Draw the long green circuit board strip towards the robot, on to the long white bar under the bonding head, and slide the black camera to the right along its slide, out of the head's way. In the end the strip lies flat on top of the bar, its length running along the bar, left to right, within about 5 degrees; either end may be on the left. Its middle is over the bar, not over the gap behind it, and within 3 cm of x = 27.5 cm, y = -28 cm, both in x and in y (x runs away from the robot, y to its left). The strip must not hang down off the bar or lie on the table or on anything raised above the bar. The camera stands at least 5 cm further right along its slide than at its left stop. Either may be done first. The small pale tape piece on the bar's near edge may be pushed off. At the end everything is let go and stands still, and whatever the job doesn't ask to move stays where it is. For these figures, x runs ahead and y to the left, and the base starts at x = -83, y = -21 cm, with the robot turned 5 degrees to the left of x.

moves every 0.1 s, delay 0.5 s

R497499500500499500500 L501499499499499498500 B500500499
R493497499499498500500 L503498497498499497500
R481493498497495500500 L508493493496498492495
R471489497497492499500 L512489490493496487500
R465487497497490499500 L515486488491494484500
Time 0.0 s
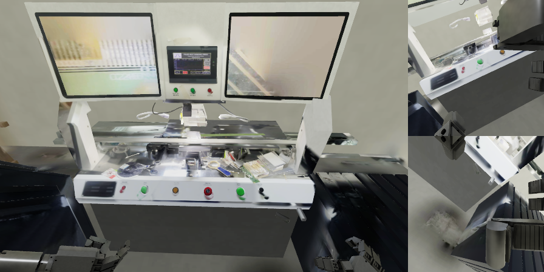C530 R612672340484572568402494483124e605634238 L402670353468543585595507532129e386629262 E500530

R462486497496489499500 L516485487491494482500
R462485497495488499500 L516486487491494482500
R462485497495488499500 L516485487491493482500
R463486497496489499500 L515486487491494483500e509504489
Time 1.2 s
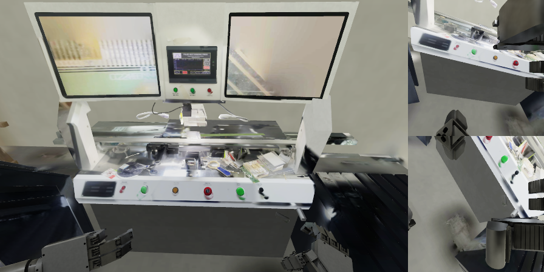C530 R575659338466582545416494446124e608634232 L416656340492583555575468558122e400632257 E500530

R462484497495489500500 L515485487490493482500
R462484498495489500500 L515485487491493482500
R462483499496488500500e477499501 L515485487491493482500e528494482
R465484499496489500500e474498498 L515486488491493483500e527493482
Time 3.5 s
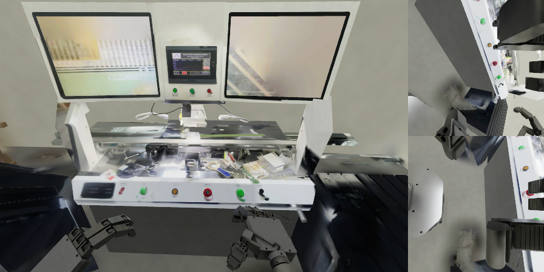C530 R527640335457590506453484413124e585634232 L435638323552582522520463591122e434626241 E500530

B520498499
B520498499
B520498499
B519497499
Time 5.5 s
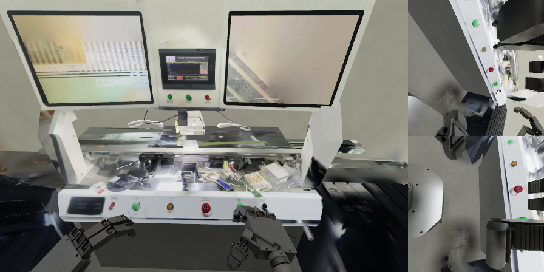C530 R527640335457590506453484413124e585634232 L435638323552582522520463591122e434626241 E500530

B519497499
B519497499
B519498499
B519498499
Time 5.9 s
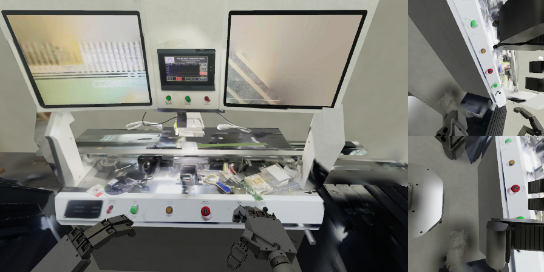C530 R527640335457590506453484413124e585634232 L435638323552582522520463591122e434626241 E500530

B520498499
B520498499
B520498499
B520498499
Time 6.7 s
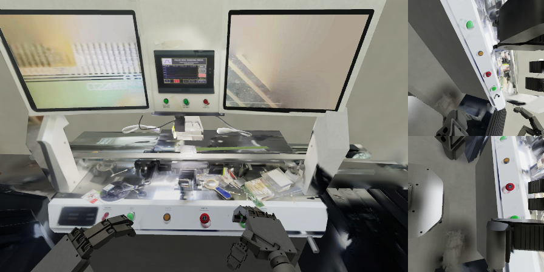C530 R527640335457590506453484413124e585634232 L435638323552582522520463591122e434626241 E500530

B519498499
B519498499
B519498500
B520498500
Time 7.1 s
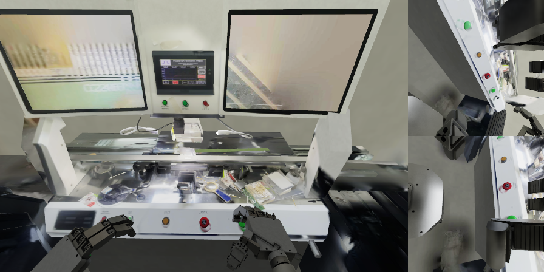C530 R527640335457590506453484413124e585634232 L435638323552582522520463591122e434626241 E500530

B520497499
B520497499
B520497499
B519498499
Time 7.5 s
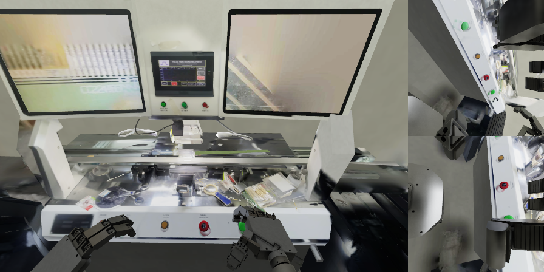C530 R527640335457590506453484413124e585634232 L435638323552582522520463591122e434626241 E500530

B519498499
B519498499
B519498499
B519498499
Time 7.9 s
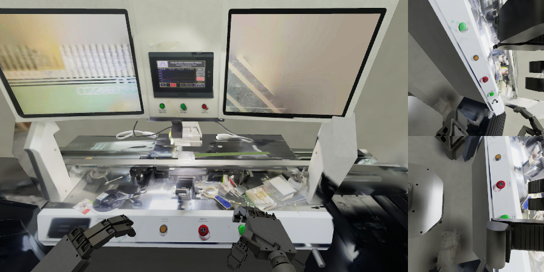C530 R527640335457590506453484413124e585634232 L435638323552582522520463591122e434626241 E500530

B519498499
B520498499
B520498499
B520498499
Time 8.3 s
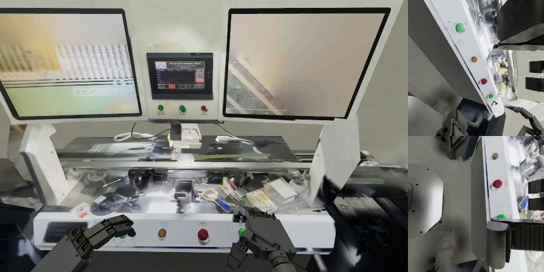C530 R527640335457590506453484413124e585634232 L435638323552582522520463591122e434626241 E500530

B519498499
B519498499
B519498499
B519498499
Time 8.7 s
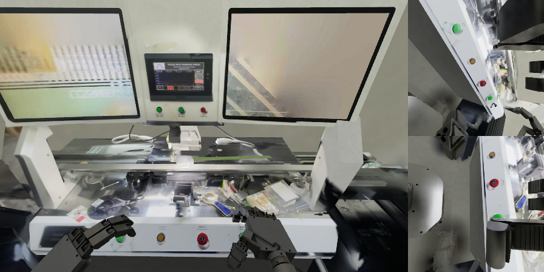C530 R527640335457590506453484413124e585634232 L435638323552582522520463591122e434626241 E500530

B520497499
B520497499
B520497499
B519498499
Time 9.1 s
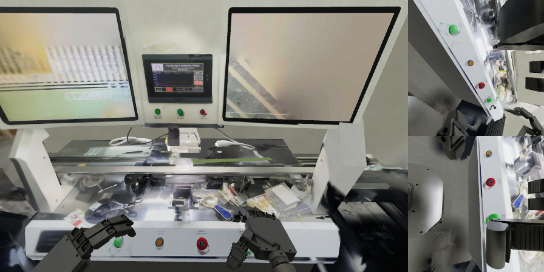C530 R527640335457590506453484413124e585634232 L435638323552582522520463591122e434626241 E500530

B519498499
B519498499
B519498499
B519498499
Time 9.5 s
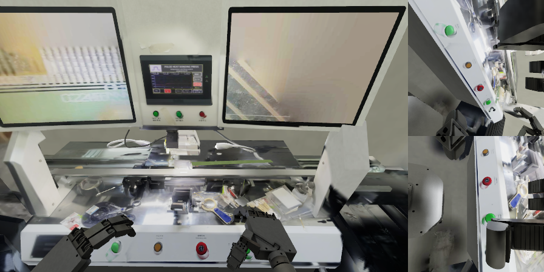C530 R527640335457590506453484413124e585634232 L435638323552582522520463591122e434626241 E500530

B519498499
B520498499
B520498499
B520498499
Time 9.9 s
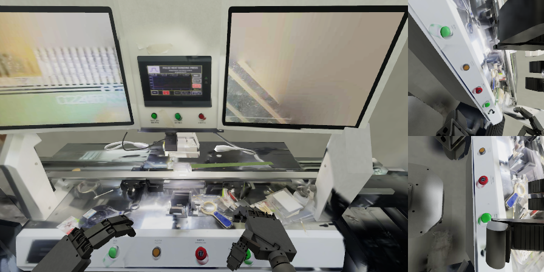C530 R527640335457590506453484413124e585634232 L435638323552582522520463591122e434626241 E500530

B520498499
B519498499
B519498499
B519498499
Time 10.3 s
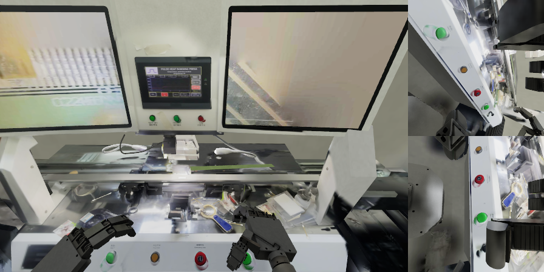C530 R527640335457590506453484413124e585634232 L435638323552582522520463591122e434626241 E500530

B519497499
B519497499
B519497499
B519498499
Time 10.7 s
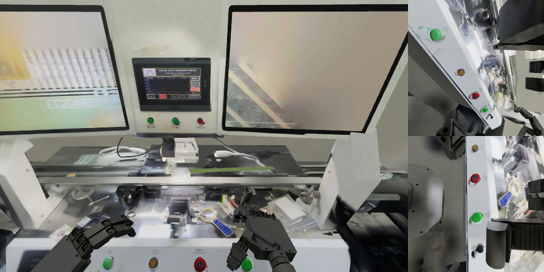C530 R527640335457590506453484413124e585634232 L435638323552582522520463591122e434626241 E500530

B520498499
B520498499
B520498499
B520498499
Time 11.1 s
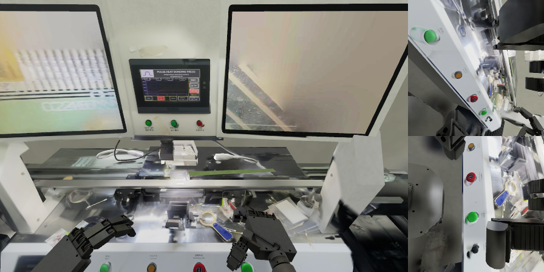C530 R527640335457590506453484413124e585634232 L435638323552582522520463591122e434626241 E500530

B519498500
B519498499
B519498499
B519498499
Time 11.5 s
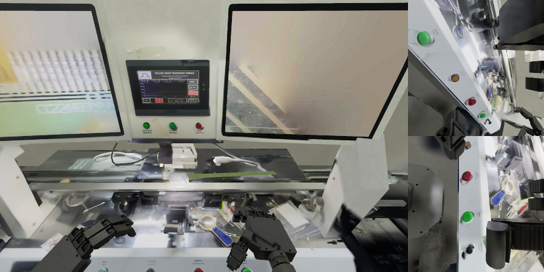C530 R527640335457590506453484413124e585634232 L435638323552582522520463591122e434626241 E500530

B519498499
B519498499
B519498499
B520498499
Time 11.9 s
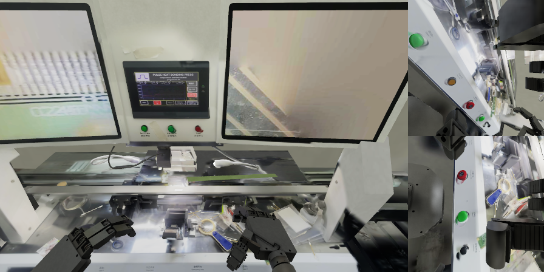C530 R527640335457590506453484413124e585634232 L435638323552582522520463591122e434626241 E500530

B520498499
B520498499
B520497499
B519497499
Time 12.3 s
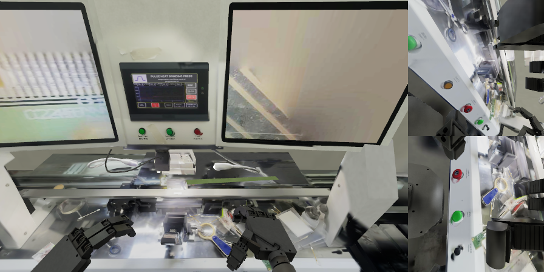C530 R527640335457590506453484413124e585634232 L435638323552582522520463591122e434626241 E500530

B519497499
B519498499
B519498499
B519498499
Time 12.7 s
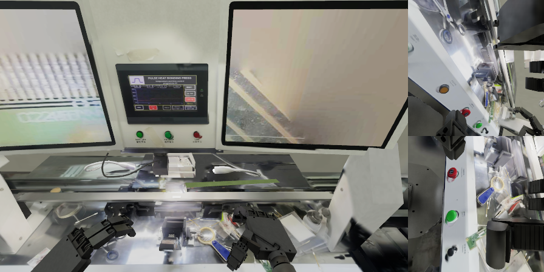C530 R527640335457590506453484413124e585634232 L435638323552582522520463591122e434626241 E500530

B520498499
B520498500
B520498499
B519498499
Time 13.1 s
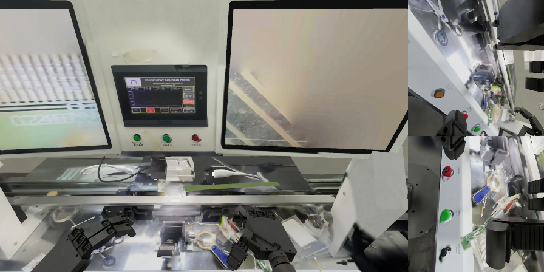C530 R527640335457590506453484413124e585634232 L435638323552582522520463591122e434626241 E500530

B519498499
B519498499
B519498499
B520498499
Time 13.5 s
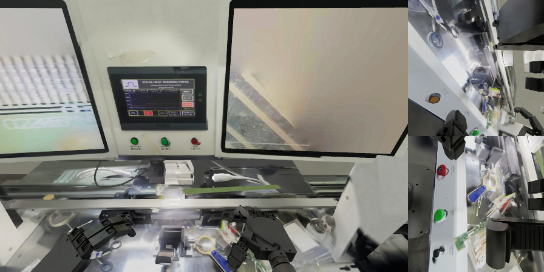C530 R527640335457590506453484413124e585634232 L435638323552582522520463591122e434626241 E500530

B515498499
B510498500
B505499500
hold
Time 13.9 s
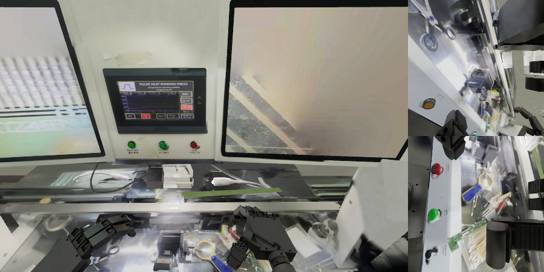C530 R527640335457590506453484413124e585634232 L435638323552582522520463591122e434626241 E500530

hold
hold
L500500502500499499500
L501500505
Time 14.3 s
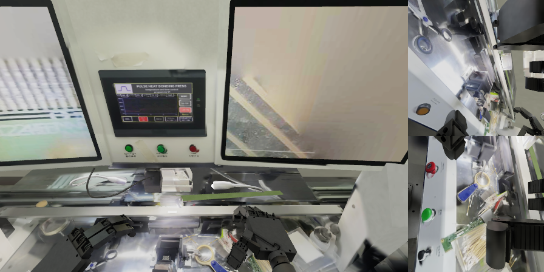C530 R527640335457590506453484413124e585634232 L435638323552582522520463591122e434626241 E500530

L505498514503497498500
L508497522506495496500
L510496526507495494500
L510496528507495494500
L511495529507495494500
L511494529507494494500
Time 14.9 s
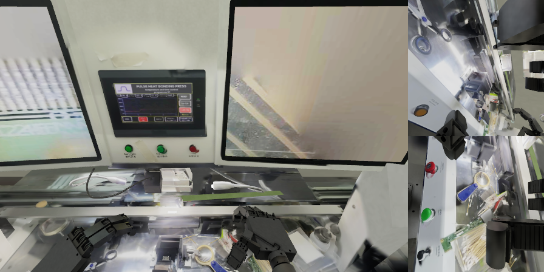C530 R527640335457590506453484413124e585634232 L436638325552582524518461590122e435625242 E500530

L510488526506495495500
L509482524507495495500e503495510
L509478520507495496500e504495507
L509475517506496496500
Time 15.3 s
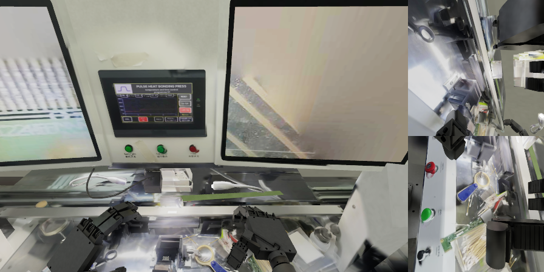C530 R527640335457590506453484413124e585634232 L440637336556575536508451587122e437623247 E500530

L516480513505497497500
L524486508504498498500
L529493503
L531498501
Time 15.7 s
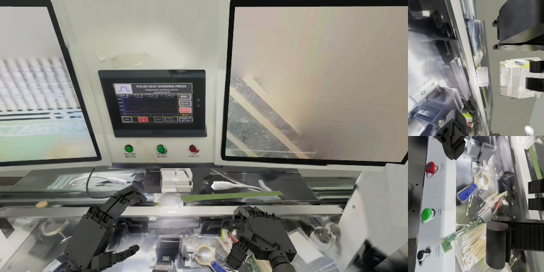C530 R527640335457590506453484413124e585634232 L444631347557566549497442582122e439621253 E500530

L531500500e506497490
L530500499e504499488
L524500499
L517500499
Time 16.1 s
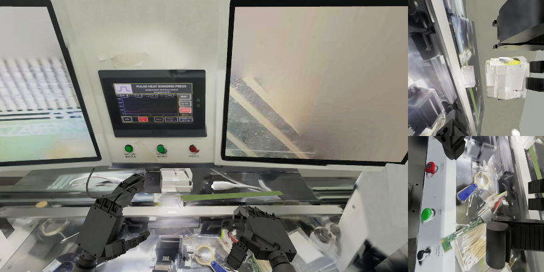C530 R527640335457590506453484413124e585634232 L451624352557560556491437577122e443617255 E500530

L510499500
L505499500e495505493
Le494506493
hold
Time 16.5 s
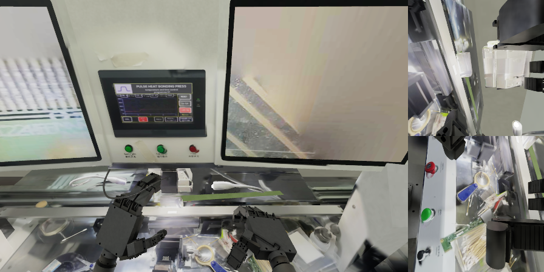C530 R527640335457590506453484413124e585634232 L463624352557560556491437577121e447615252 E500530

hold
hold
hold
hold
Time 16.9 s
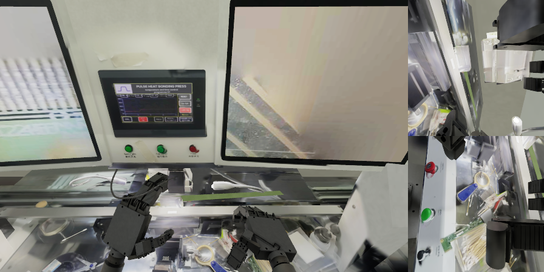C530 R527640335457590506453484413124e585634232 L468623352557560556491437577121e447615250 E500530

R500501503 L496501499
R500502507 L493502499
R501506520500502500500 L482509495498502501500
R501510531500503499500e484497514 L473516491496503502500
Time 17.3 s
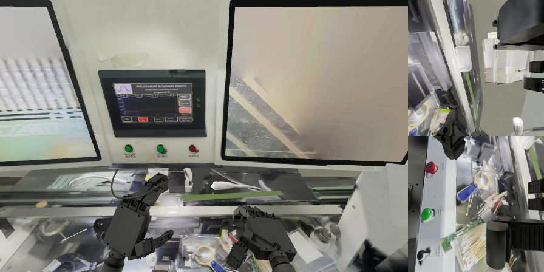C530 R527640335457590506453484413124e585634232 L468624352557560555491437577121e446616250 E500530

R501509538e484496522 L470524485493504504500e477519483
R501508541500502500500 L471528480491506505500e474519479
R501506543 L470522474490507507500
R500504544 L469515470490507508500
R500503541 L472511469491508507500
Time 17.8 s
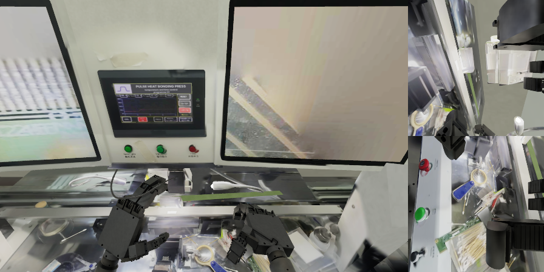C530 R527643341458590507451484414124e584633236 L463626350558562553494439579121e444618248 E500530

R500501541 L472509469492507507500
R500500532 L478507475493505506500
R500499523 L484505482495504505500
R500501514 L490503490497503503500
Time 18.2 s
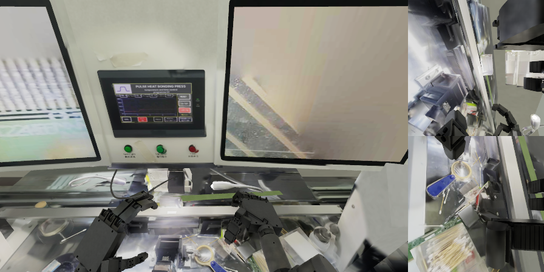C530 R528646358459591508449484415124e580631248 L450635341558572538506449586121e435625240 E500530

R500500507 L496501496
R499500502 L499500498
R500499501 L500500499
hold
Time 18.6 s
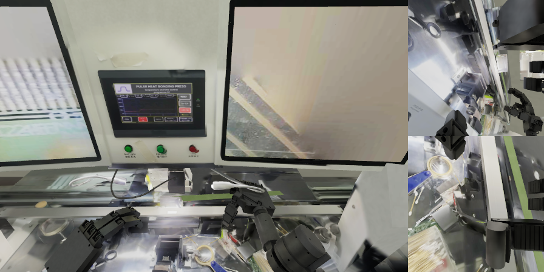C530 R528647373459591508449484415124e579628260 L439638329554580525518461590121e427628233 E500530

hold
R500501500500501501500
R501502500
hold
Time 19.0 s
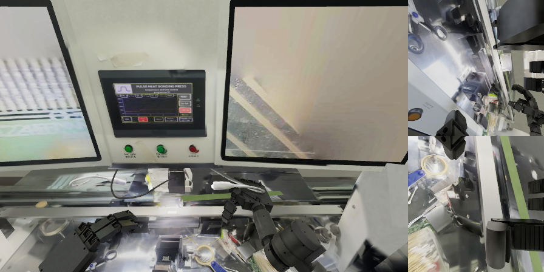C530 R528647376459591508449484415124e578627263 L437639327553582522520463591121e424629231 E500530

R501502500
R501502500
R500502500
R500503500
R500503500
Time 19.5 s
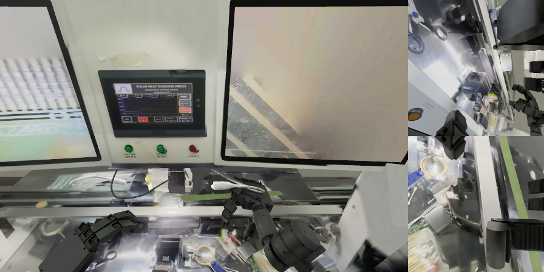C530 R528647376458590509449484416124e578627263 L437639327553582522520463591121e424629231 E500530

R500502500
R500502500
R500503500
R500503499
R500502499
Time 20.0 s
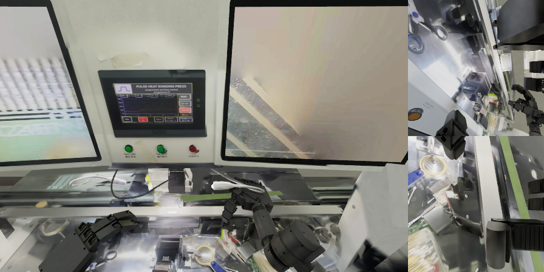C530 R528648376458590509449484416124e578627263 L437639327553582522520463591121e424629231 E500530

R500502500
R500503500
R500503500
R500502500
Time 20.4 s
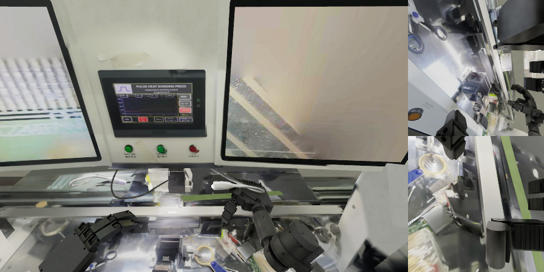C530 R528649376458590509449484416124e578627263 L437639327553582522520463591121e424629231 E500530

R500502500
R500500500
hold
hold
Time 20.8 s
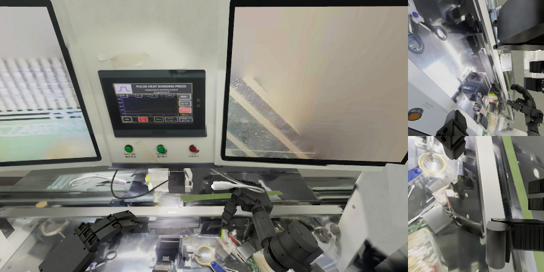C530 R528649376458590509449485415124e578627262 L437639327553582522520463591121e424629231 E500530

hold
hold
R501501501500499500500
R502501502
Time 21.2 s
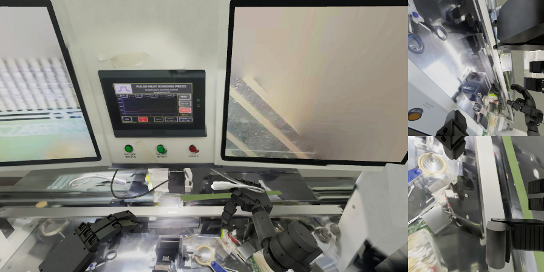C530 R528649377458590509449485415124e578627262 L437639327553582522520463591121e424629231 E500530

R504500505500497500500
R505500507500495500500
R504500505500496500500
R503500503500497500500
R502501501
hold
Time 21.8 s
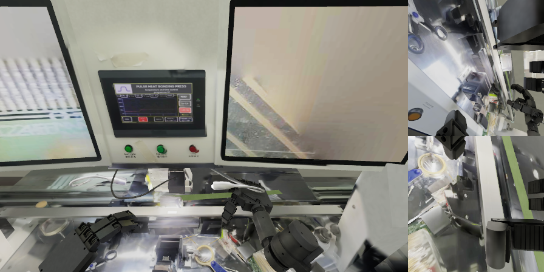C530 R528649377457590508450484415124e579627263 L437639327553582522520463591121e424629231 E500530

hold
hold
R500501499
R500502498
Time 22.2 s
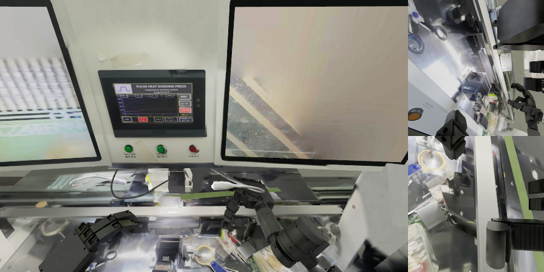C530 R530649379457590506455484412124e584627266 L437639327553582522520463591121e424629231 E500530

R500503495
R500503493
R501503491
R502502490499498500500
R504502490500496500500
R504501491500496500500
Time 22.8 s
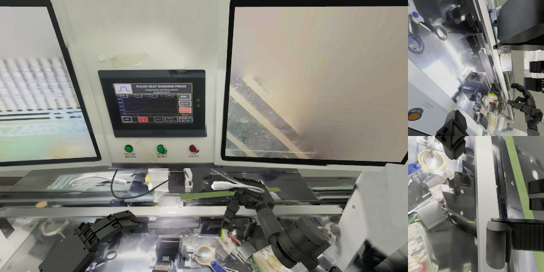C530 R530650378457590506455484412124e584627265 L437639327553582522520463591121e424629231 E500530

R504501491500496500500
R505500491500496500500
R505501491500496500500
R504501491500496500500
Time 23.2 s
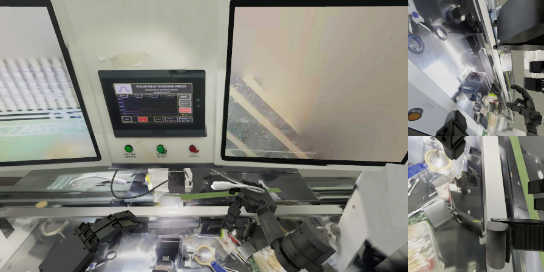C530 R530650375457590505457484411124e586629263 L437639327553582522520463591121e424629231 E500530

R503501494
R502501496
R501500498
hold
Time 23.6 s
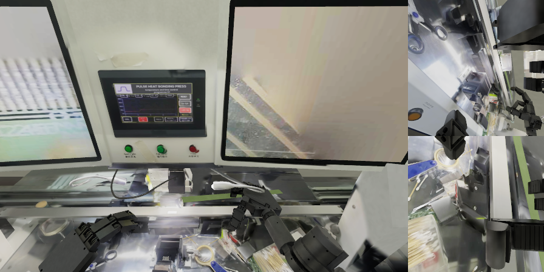C530 R532651371456590503462484409124e593630261 L437639327553582522520463591121e424629231 E500530

hold
hold
R501501499499499500500
R501501499499498500500
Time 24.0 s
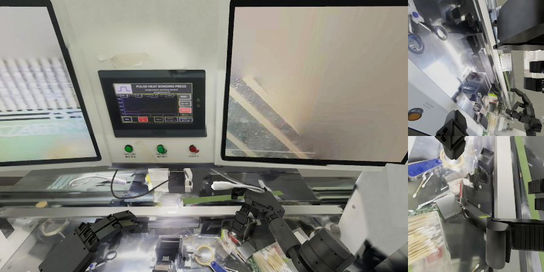C530 R534651369456590502464485408124e597630261 L437639327553582522520463591121e424629231 E500530

R502501496500497500500
R502501492
R502501491499498500500
R502501491499497500500
R503501491500497500500
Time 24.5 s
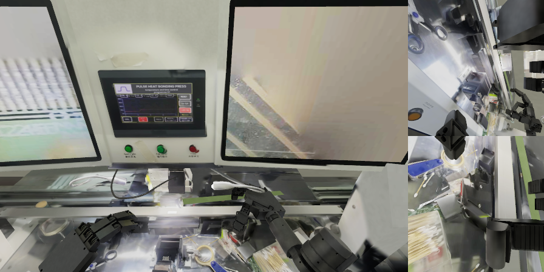C530 R534651369456590501465484408124e598630261 L437639327553582522520463591121e424629231 E500530

R503501490500497500500
R502501490500497500500
R502501491
R502500494500498500500
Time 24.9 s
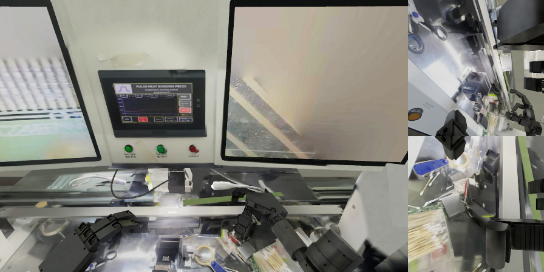C530 R535651366456590499468484407124e602631260 L437639327553582522520463591121e424629231 E500530

R501500496e507499501
hold
hold
hold
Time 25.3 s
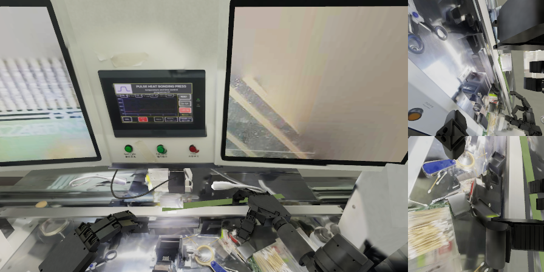C530 R536651362456590498472484405124e606631259 L437639327553582522520463591121e424629231 E500530

hold
hold
hold
hold
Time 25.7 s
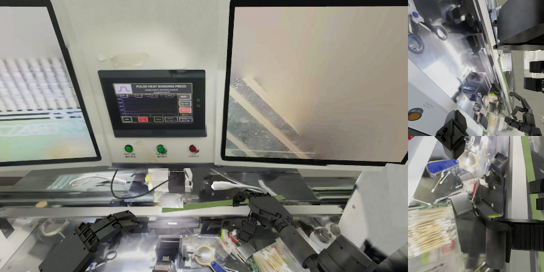C530 R536651361457590497474484405124e608631258 L437639327553582522520463591121e424629231 E500530

hold
R500501498
R500501497
R499501494500501499500
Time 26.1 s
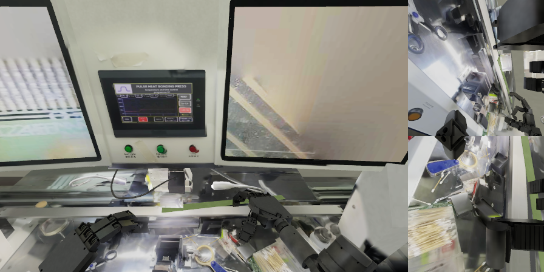C530 R536651361457590497474484405124e608631258 L437639327553582522520463591121e424629231 E500530

R498500491500502499500
R497500489500503500500
R497500489
R497501490500503500500
R496501490500505500500
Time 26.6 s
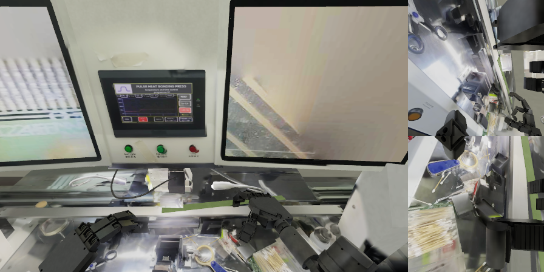C530 R536651360457590497473484405124e608631257 L437639327553582522520463591121e424629231 E500530

R496501490499505500500
R495500490499505500500
R495500490500505500500
R496501490500505500500
